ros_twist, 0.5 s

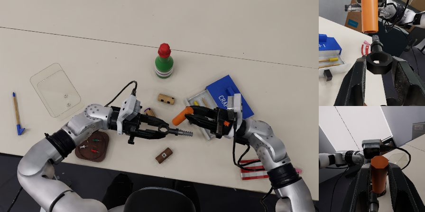R 277 -40 221, 14 98 15, 90 -6 -43, 19. L 239 19 156, -5 -100 -2, -92 4 40, 28. Camera 88 7 970, 25 3 -97, 14 -99 0

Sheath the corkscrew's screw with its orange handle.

right_twist: {linear: {x: 0.065, y: -0.039, z: 0.016}, angular: {x: 0.59, y: 0.15, z: -0.18}}
right_gripper: {position: 0.000}
left_twist: {linear: {x: 0.033, y: 0.055, z: 0.015}, angular: {x: -0.47, y: 0.17, z: 0.35}}
left_gripper: {position: 0.000}
